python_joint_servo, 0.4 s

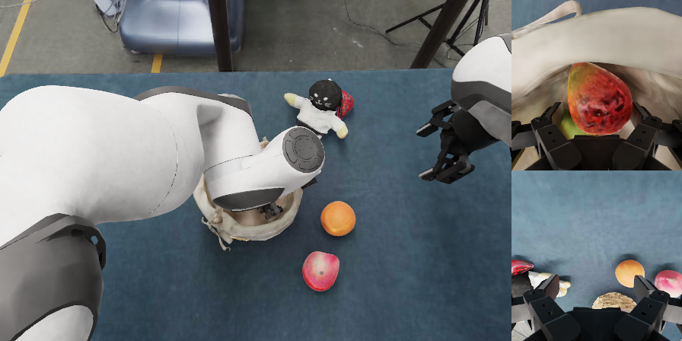R joints 2 -6 -20 -141 23 128 18, 444 -335 203, 4 34 -94, -99 12 0, 85. L joints -15 19 -19 -135 44 146 -53, 424 -9 59, 17 24 -96, -87 -41 -26, 78. Camera 118 -26 857, 41 2 -91, 1 -100 -1
right.servo_j([0.028, -0.110, -0.351, -2.456, 0.397, 2.242, 0.317])
right.gripper.move(0.085)
left.servo_j([-0.261, 0.330, -0.336, -2.356, 0.771, 2.541, -0.927])
left.gripper.move(0.078)

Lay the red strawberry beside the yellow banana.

left.servo_j([-0.257, 0.332, -0.337, -2.354, 0.764, 2.541, -0.918])
left.gripper.move(0.024)
